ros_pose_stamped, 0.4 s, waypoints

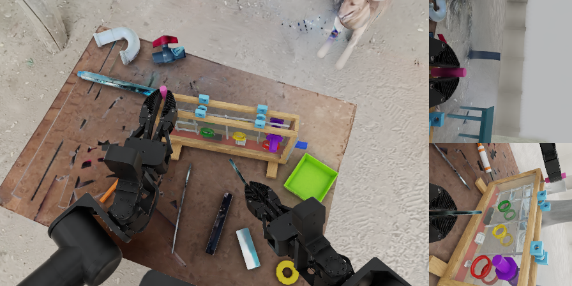R 379 11 92, 53 73 -43, 77 -62 -11, 5. L 458 240 210, 98 18 1, 18 -98 7, 13. Camera 151 5 845, 37 15 -92, 37 -93 0
right_pose: {position: {x: 0.3788, y: 0.0114, z: 0.0916}, orientation: {x: -0.775, y: -0.338, z: -0.458, w: 0.274}}
right_gripper: {position: 0.0052}
left_pose: {position: {x: 0.4580, y: 0.2404, z: 0.2105}, orientation: {x: -0.700, y: -0.088, z: -0.708, w: 0.042}}
left_gripper: {position: 0.0131}

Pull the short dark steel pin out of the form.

right_pose: {position: {x: 0.3800, y: 0.0057, z: 0.0539}, orientation: {x: -0.737, y: -0.438, z: -0.439, w: 0.267}}
right_gripper: {position: 0.0000}
left_pose: {position: {x: 0.4580, y: 0.2401, z: 0.2104}, orientation: {x: -0.700, y: -0.088, z: -0.708, w: 0.042}}
left_gripper: {position: 0.0000}
